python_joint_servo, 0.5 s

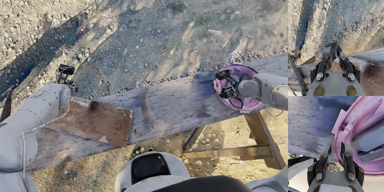R joints 38 -33 -88 -81 29 -16 22, 379 -492 50, 20 15 -97, 18 -98 -11, 29. L joints 164 73 -106 -61 -43 1 -10, 614 316 79, 52 3 -86, -34 -91 -24, 0. Camera 228 -2 904, 28 -7 -96, -24 -97 0
right.servo_j([0.658, -0.581, -1.537, -1.409, 0.498, -0.278, 0.392])
right.gripper.move(0.029)
left.servo_j([2.856, 1.270, -1.852, -1.056, -0.751, 0.021, -0.179])
left.gripper.move(0.000)

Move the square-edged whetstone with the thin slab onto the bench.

right.servo_j([0.941, -0.520, -1.643, -1.490, 0.492, -0.235, 0.529])
right.gripper.move(0.030)
